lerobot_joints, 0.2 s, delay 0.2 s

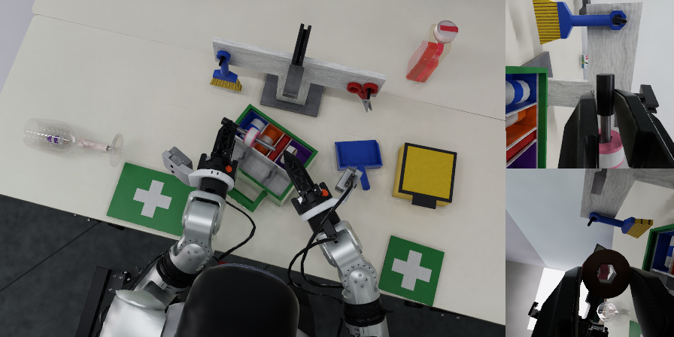R joints -15 -21 14 -25 107 19 -18, 306 -6 157, 74 67 3, 15 -12 -98, 31. L joints -16 8 -22 -35 -77 -25 54, 332 104 157, 98 2 -18, 18 1 98, 13. Camera 74 -2 940, 25 6 -97, 24 -97 0
{"right_j1.pos": -14.9, "right_j2.pos": -20.7, "right_j3.pos": 14.0, "right_j4.pos": -25.2, "right_j5.pos": 107.3, "right_j6.pos": 18.9, "right_j7.pos": -18.0, "right_grip.pos": 38, "left_j1.pos": -16.2, "left_j2.pos": 7.7, "left_j3.pos": -21.9, "left_j4.pos": -35.4, "left_j5.pos": -77.4, "left_j6.pos": -25.0, "left_j7.pos": 54.0, "left_grip.pos": 15}

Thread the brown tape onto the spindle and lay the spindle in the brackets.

{"right_j1.pos": -14.9, "right_j2.pos": -20.6, "right_j3.pos": 14.3, "right_j4.pos": -25.5, "right_j5.pos": 107.7, "right_j6.pos": 19.0, "right_j7.pos": -17.6, "right_grip.pos": 0, "left_j1.pos": -16.2, "left_j2.pos": 7.7, "left_j3.pos": -21.9, "left_j4.pos": -35.4, "left_j5.pos": -77.4, "left_j6.pos": -25.0, "left_j7.pos": 54.0, "left_grip.pos": 0}
